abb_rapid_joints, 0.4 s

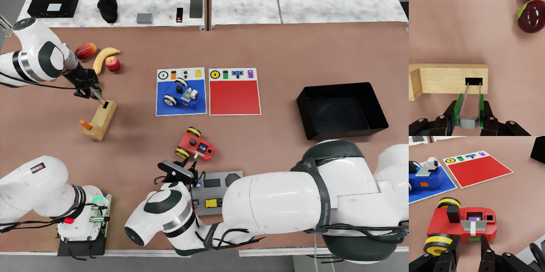R joints 95 47 -2 -81 -42 95 137, 140 86 124, 70 -36 -61, -45 -89 2, 30. L joints 38 -2 -40 -144 -11 140 -67, 453 510 144, -3 -9 -100, 97 -26 -1, 37. Camera -56 18 936, 36 1 -93, 0 -100 -2
T_ROB_R: MoveAbsJ [94.6,47.1,-2.1,-80.9,-41.9,94.6,136.6], vmax, fine, tool0;
T_ROB_R: g_MoveTo 30.3;
T_ROB_L: MoveAbsJ [38.4,-2.4,-39.6,-143.8,-11.4,140.5,-66.9], vmax, fine, tool0;
T_ROB_L: g_MoveTo 36.5;

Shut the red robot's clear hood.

T_ROB_R: MoveAbsJ [94.4,46.9,-2.0,-81.3,-41.7,94.8,136.7], vmax, fine, tool0;
T_ROB_R: g_MoveTo 30.2;
T_ROB_L: MoveAbsJ [38.4,-2.9,-39.5,-144.2,-11.6,140.3,-66.8], vmax, fine, tool0;
T_ROB_L: g_MoveTo 36.4;
